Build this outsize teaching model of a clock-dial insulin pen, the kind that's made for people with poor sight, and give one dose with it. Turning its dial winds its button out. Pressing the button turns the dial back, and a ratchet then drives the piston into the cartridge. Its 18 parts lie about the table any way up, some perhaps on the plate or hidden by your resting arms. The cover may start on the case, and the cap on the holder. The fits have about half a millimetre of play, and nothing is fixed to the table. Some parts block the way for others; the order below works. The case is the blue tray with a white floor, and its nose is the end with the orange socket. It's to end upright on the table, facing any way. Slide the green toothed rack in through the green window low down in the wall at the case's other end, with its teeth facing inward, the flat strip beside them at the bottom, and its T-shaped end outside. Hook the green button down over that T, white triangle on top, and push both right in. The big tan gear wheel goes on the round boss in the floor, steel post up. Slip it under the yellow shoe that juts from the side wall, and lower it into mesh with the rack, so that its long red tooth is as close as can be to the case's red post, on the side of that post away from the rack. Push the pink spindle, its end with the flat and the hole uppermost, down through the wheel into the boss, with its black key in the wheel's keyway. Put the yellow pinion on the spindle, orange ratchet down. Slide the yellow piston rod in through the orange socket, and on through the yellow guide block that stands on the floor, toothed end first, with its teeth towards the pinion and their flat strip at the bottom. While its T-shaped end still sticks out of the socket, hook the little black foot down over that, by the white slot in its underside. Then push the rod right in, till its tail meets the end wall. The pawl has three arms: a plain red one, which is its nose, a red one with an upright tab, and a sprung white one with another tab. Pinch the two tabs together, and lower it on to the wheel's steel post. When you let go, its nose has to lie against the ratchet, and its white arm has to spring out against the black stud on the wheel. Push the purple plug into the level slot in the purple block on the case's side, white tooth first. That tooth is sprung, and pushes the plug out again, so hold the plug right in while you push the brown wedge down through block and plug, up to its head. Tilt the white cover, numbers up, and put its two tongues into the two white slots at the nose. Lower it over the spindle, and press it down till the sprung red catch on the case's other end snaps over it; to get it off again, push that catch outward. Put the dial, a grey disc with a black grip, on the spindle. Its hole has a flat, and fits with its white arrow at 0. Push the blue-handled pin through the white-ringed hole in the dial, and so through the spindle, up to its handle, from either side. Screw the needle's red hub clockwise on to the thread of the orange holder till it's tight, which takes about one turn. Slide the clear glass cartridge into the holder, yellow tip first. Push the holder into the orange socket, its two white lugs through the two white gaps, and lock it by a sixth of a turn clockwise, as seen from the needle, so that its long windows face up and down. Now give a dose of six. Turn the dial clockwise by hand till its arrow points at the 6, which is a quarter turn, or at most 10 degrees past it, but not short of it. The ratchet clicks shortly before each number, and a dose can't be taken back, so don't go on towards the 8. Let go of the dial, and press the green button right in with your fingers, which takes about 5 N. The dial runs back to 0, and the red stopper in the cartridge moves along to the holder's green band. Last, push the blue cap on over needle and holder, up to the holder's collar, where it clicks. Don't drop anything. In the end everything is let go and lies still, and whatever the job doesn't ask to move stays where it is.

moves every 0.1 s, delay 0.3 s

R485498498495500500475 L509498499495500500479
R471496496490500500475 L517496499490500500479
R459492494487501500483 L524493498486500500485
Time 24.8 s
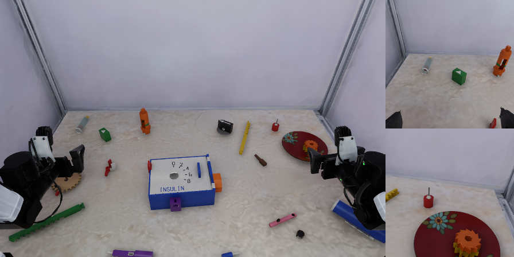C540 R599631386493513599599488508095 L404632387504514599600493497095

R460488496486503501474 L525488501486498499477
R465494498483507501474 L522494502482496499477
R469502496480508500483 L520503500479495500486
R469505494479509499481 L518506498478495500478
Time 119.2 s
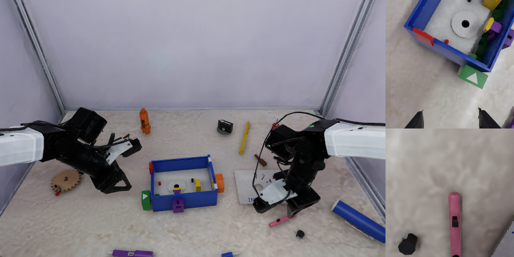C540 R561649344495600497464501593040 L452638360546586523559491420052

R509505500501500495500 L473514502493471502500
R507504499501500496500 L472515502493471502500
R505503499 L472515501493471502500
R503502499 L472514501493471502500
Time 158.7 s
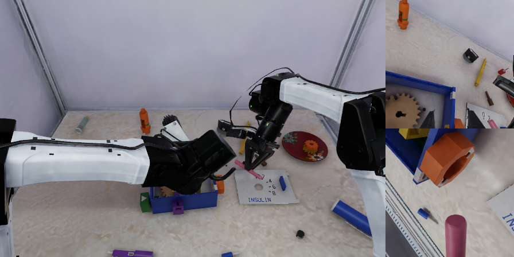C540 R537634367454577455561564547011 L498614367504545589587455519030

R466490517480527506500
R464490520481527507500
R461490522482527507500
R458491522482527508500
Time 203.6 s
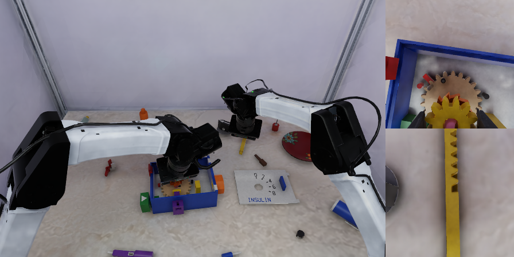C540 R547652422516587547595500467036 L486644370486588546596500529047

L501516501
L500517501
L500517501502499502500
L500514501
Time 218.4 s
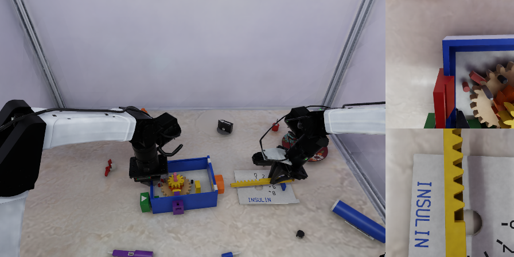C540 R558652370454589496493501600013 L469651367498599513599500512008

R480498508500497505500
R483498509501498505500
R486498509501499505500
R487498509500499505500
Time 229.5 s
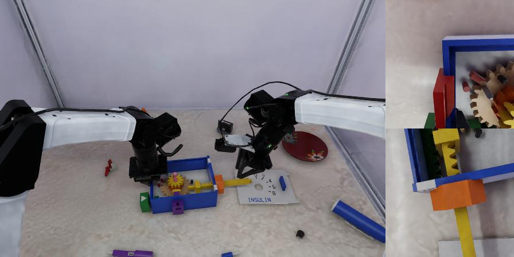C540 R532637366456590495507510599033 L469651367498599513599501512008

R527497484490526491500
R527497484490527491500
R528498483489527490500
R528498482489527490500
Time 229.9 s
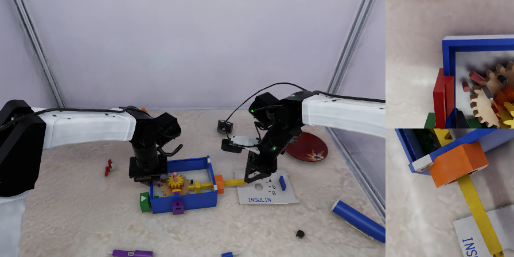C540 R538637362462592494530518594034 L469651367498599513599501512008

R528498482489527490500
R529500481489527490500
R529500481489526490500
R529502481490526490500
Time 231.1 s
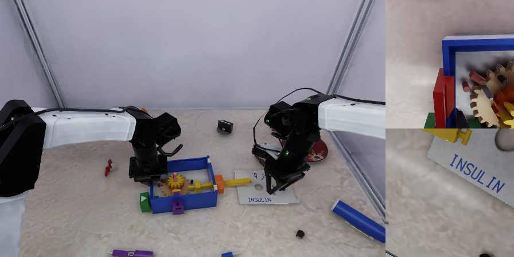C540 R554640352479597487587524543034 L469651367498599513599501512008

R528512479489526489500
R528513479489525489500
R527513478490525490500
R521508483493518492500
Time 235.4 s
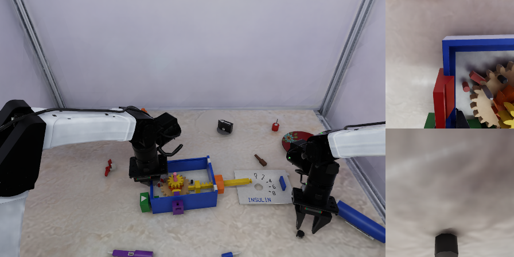C540 R574658334490594468595500468034 L469651367498599513599500512008

R495515499
R496513499
R496510500
R496508501
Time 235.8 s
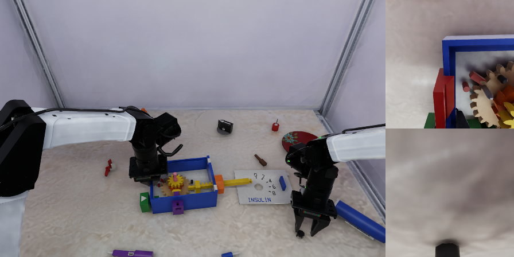C540 R573661334490594469595500468034 L469651367498599513599500512008

R496507501
R496507500
R496506500
R497505499499499500466
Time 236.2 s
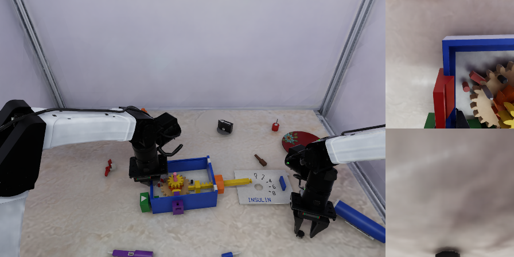C540 R573662334489595469595500468034 L469651367498599513599500512008

R498503500499500501466
R499502500500500501481
R499501500500500501484
R499501500500500501484
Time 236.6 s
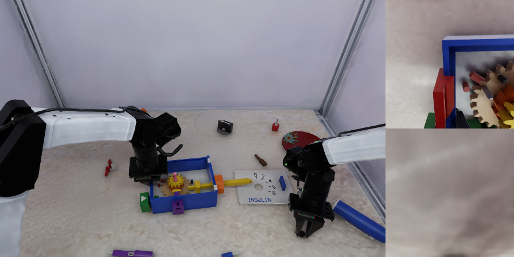C540 R572663334490594469595500468019 L469651367498599513599500512008

R499501500500500501484
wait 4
R500481500
R500461500
R501459504505495504490
R502459512510490508490
R503468515515485511490
R504475516515483512490
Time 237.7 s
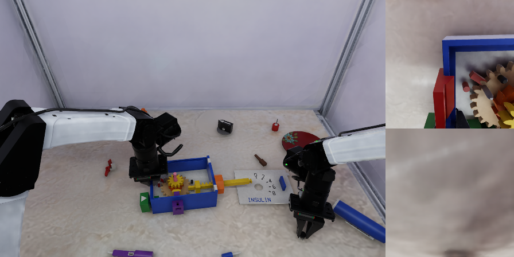C540 R572661333489594468595500468017 L469651367498599513599500512008

R503479517517481512490
R502481517518480513490
R501483517519479514490
R500483518519479514490
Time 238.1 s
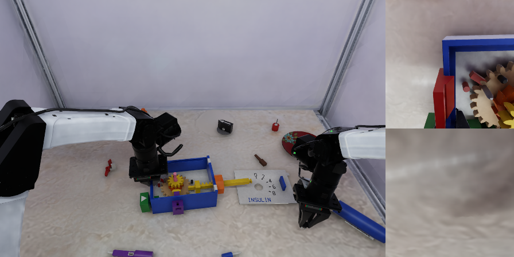C540 R572654337483596477597512480017 L469651367498599513599500512008

R498484519520479514490
R496483519520479514490
R495483519521479515490
R494483520521478515490
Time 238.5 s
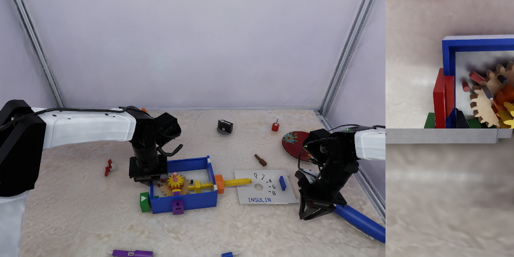C540 R573652341474596488597526499017 L469651367498599513599500512008

R492483520521478515490
R490482520522478515490
R489482520522479515490
R488482519523479516490
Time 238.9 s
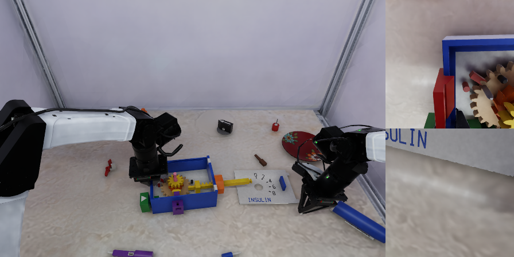C540 R573650344464593496591536520017 L469651367498599513599500512008

R487481520523479516490
R486480520523479516490
R485480521523479516490
R485482520523479516490
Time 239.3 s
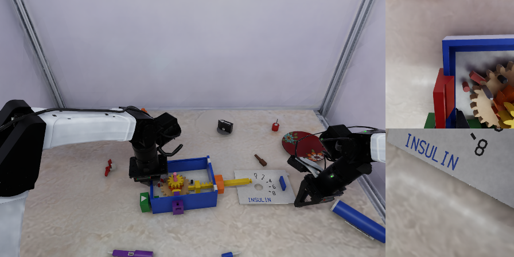C540 R571649349452588502580543541017 L469651367498599513599500512008

R484484520522479516490
R483484520522479517490
R482483520522479517490
R481481521523479517490
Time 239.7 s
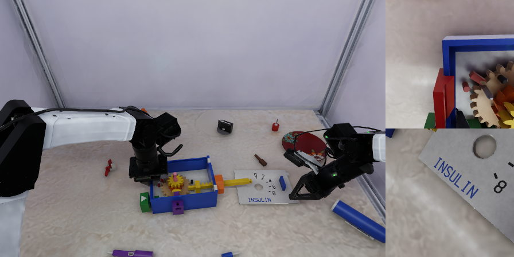C540 R568646353440580507565544562017 L469651367498599513599500512008

R479479522524479517490
R478476524525479518490
R476474527526480518490
R475473528526480519490
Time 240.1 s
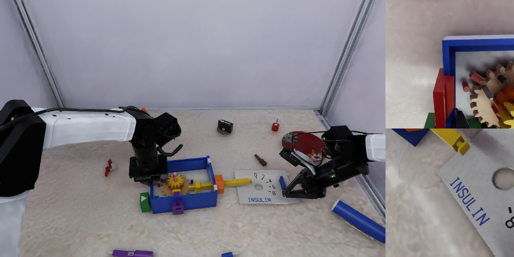C540 R564647355429570505547542578017 L469651367498599513599500512008

R474473527526480519490
R472473526526480519490
R471473524526479519490
R470473523526479519490
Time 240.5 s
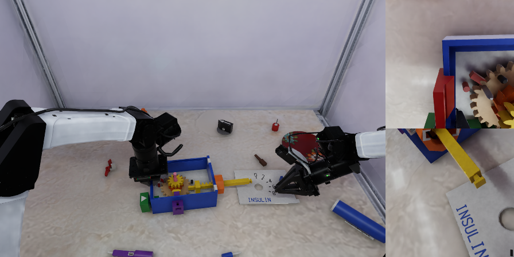C540 R559647360419559502528534590017 L469651367498599513599500512008

R472476522524480519490
R474479519522482518490
R478481515519485516490
R484483511515489513490
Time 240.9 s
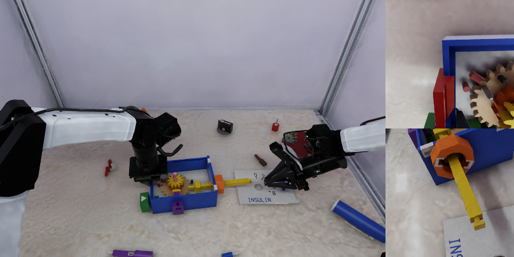C540 R552646365412548496507521598017 L469651367498599513599500512008

R488485510512493510490
R491486509510495508490
R492488510509496507490
R492489509508496507490
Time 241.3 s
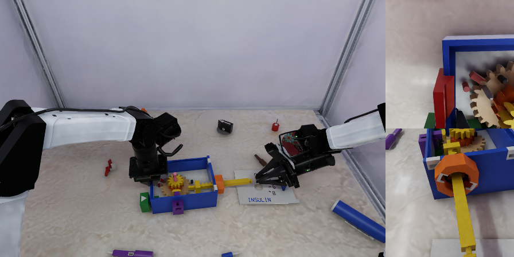C540 R547647368409540490493508599017 L469651367498599513599500512008

R492491510507496507490
R493488510506497506490
R493485510506498506490
R494481509506498506490
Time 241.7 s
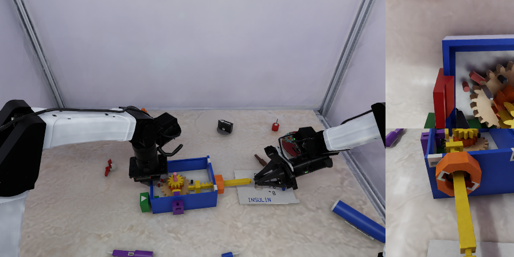C540 R546649368408538489490505599017 L469651367498599513599500512008

R494480509506498506490
R494481508505498505490
R494481508504498505490
R495483507503499504490
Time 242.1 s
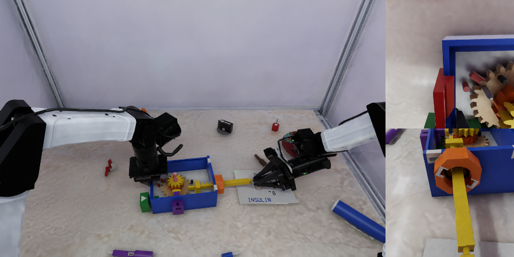C540 R546650368408537489489503599017 L469651367498599513599500512008

R497488503502499503490
R499493499
R500496499
R500497500
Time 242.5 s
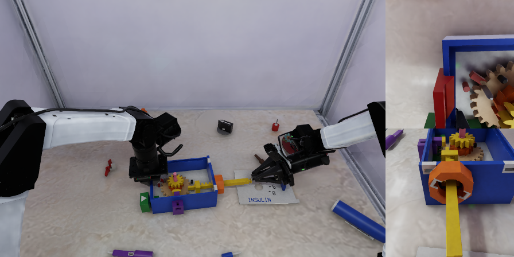C540 R545647371407535489488499599017 L469651367498599513599500512008

R500497501
R500497501
R500497501
R500497501
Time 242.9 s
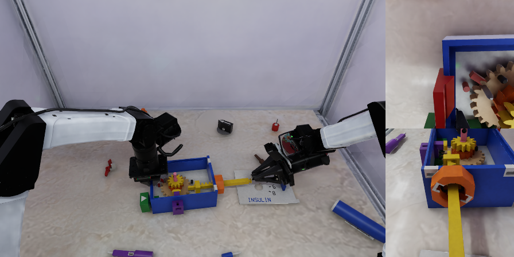C540 R545646370407534488487500599017 L469651367498599513599500512008

R500498501
hold
hold
hold
hold
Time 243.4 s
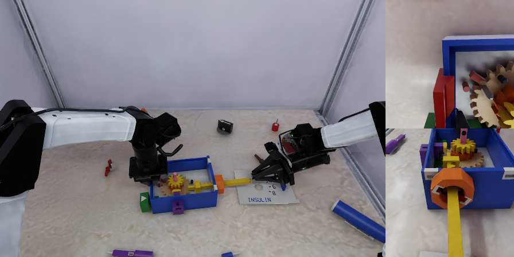C540 R545645370406533488487498599017 L469651367498599513599500512008

R500505501
R499508502
R499510502
R499512501
R499513500
R500513499497501499490
R500513498496501499490
R500514497495501499490
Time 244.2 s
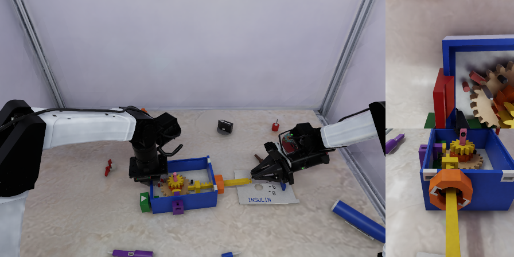C540 R544645371406533489487496599017 L469651367498599513599500512008

R499514496495501499490
R497514495495501499490
R497514494495500499490
R498514493494500499490
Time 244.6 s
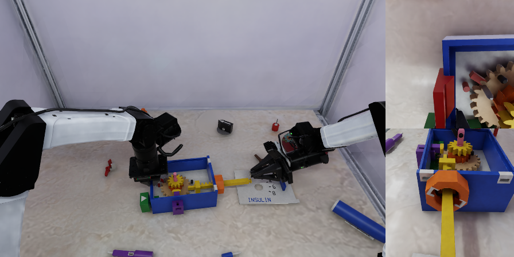C540 R544645372406533490487494599017 L469651367498599513599500512008

R500514494494501499490
R502514494494501498490
R502515495495501498490
R503517494495501498490
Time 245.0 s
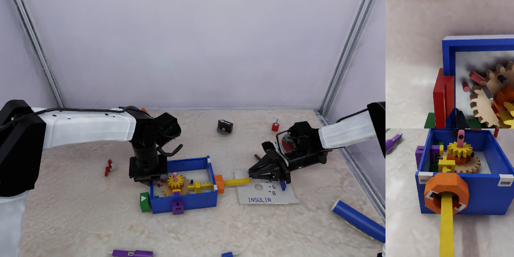C540 R542645372406533489487494599017 L469651367498599513599500512008

R503518495495501499490
R504517496496501499490
R503518497496501499490
R504518497497501499490
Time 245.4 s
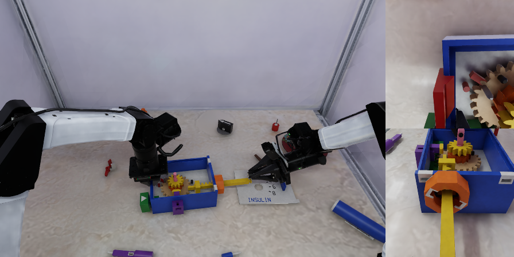C540 R542646372406533489487496599017 L469651367498599513599500512008

R504518497497501498490
R504518497496501497490
R505518496496501497490
R505518496496501496490
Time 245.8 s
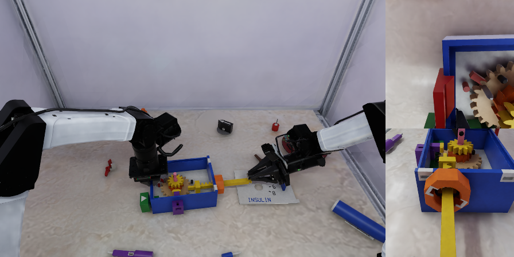C540 R542647372406531489487495599017 L469651367498599513599500512008

R505518496496501496490
R505518497496501496490
R505517497497501495490
R504516497498501495490
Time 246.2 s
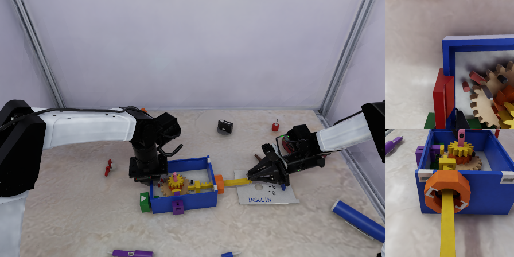C540 R542647372405530489487495599017 L469651367498599513599500512008

R504515497498501494490
R504515497498501494490
R504515497498501494490
R504515497498501494490
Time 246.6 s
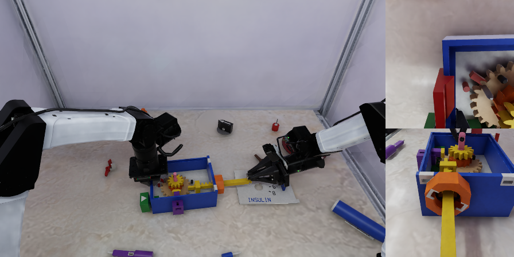C540 R542647372405527488486496599017 L469651367498599513599500512008

R504515497497501494490
R504515496497501494490
R504515497497501493490
R504515497497501493490
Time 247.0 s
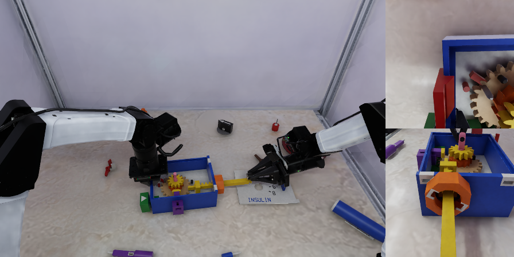C540 R542647372405527488486495599017 L469651367498599513599500512008

R504515497497501493490
R504515497497502493490
R504509496497502493490
R505503496497502492490
R506500496497502492490
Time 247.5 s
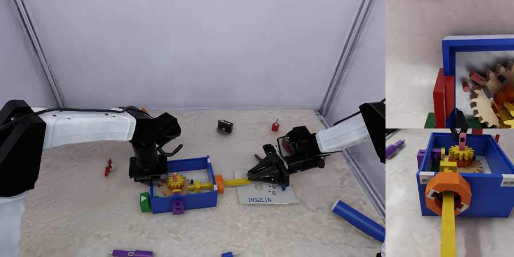C540 R542647372404527488486495599017 L469651367498599513599500512008

R507497496497502492490
R508497496497502492490
R509497498498502493490
R508498499499501494490
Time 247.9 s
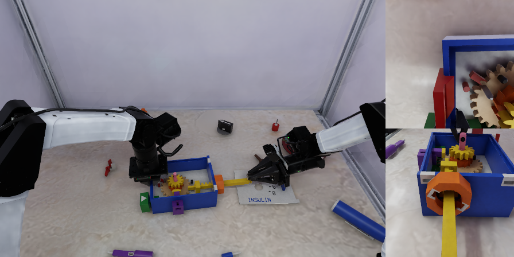C540 R542647371405528488486495599017 L469651367498599513599500512008

R507499499499501495490
R505501499499501495490
R503501499499501497490
R502503500499501497490
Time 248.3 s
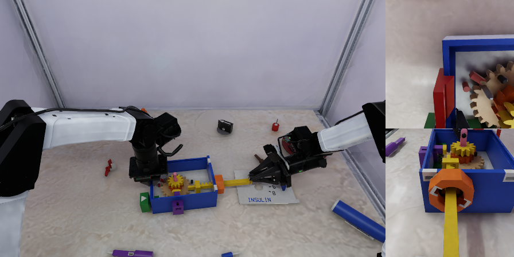C540 R543648371405530488487497599017 L469651367498599513599500512008

R502505499499501497490
R502505499499501497490
R502505499499501497490
R502504499499501497490
R502504499499501497490
R502504500499501497490
R502504499499501497490
R502504499499501497490
R502504499499501497490
R502504499499501497490
R502504499499501497490
R502504499499501497490
R502504499499501497490
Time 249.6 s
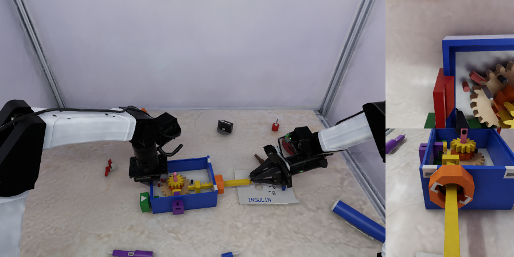C540 R544648371406531488487497599017 L469651367498599513599500512008

R502504499499501496490
R502504498499501496490
R501504497499501496490
R501505496499501496490
R501505496499501496490
R502506497498501496490
R502507497498501495490
R502506496498501495490
R502506496498501495490
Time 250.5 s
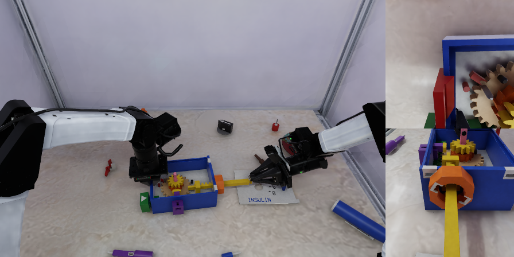C540 R544648370405530489487496599017 L469651367498599513599500512008

R502506496498501495490
R502506497498501495490
R502506497498501495490
R502506497498501495490
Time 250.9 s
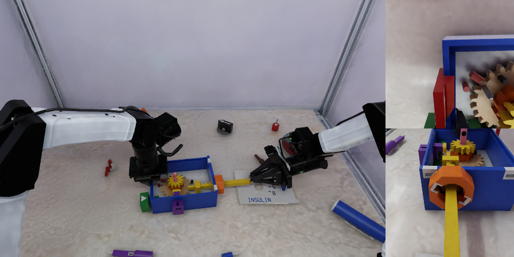C540 R544648370405530489487496599017 L469651367498599513599500512008

R502506497498501495490
R502506496498501495490
R502506496498501495490
R502506496498501495490
R502506496498501495490
R502506497497501495490
R502506497497501495490
R502506496497501495490
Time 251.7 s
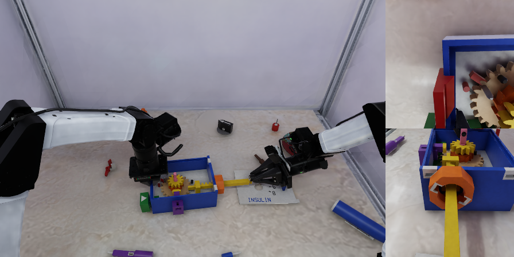C540 R544648370405529489487496599017 L469651367498599513599500512008

R502506496497501495490
R501505496497501495490
R500503496497501495490
R500502496497501495490
R499500496498500495490
R500500496498500495490
R500500496499500495490
R500500496499500495490
R500500496499500495490
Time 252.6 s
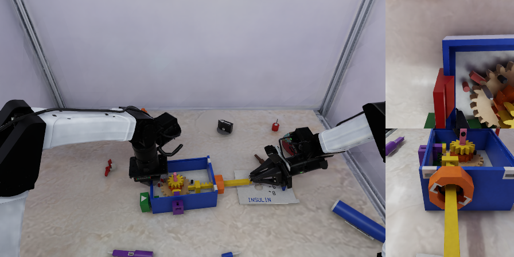C540 R544648370405529489488497599017 L469651367498599513599500512008

R499502496499500495490
R499503497499500495490
R499504497499500495490
R499506497499500495490
R499506497499500495490
R499506497499500495490
R499506497499500495490
R499505497499500495490
R499505497499500495490
R499505497499500495490
R499505497499500495490
R499506497499500495490
R499505497499500495490
R499505497499500495490
R499505497499500495490
R499506497499500495490
R499506497499500495490
R499503497499500495490
R500500497499500495490
R500497497499500495490
R500495497499500495490
R500495497499500495490
R500495497499500496490
R500496499499500497490
R500491500
R499489500
R499488500499500503490
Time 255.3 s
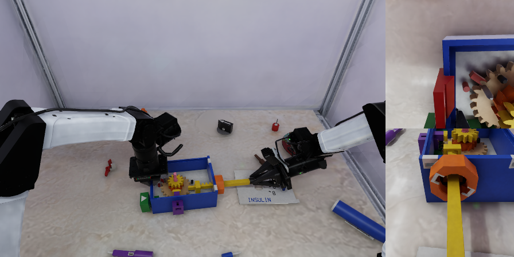C540 R544650370407536489487498599017 L469651367498599513599500512008

R499488500500500503490
R500488500499500503490
R500488500499500503490
R500489500
R499489500
R499489500
R499490500
R498490501
R498490502502500503490
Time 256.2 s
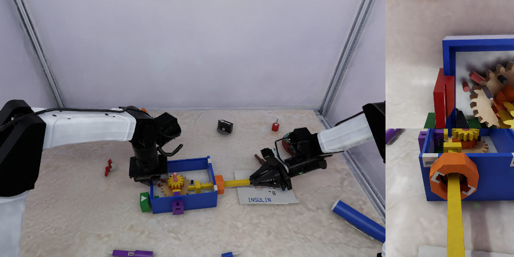C540 R544650369408536488487499599018 L469651367498599513599500512008

R498491503502500503490
R498492503502500503490
R498493503502500503490
R498493503502500503490
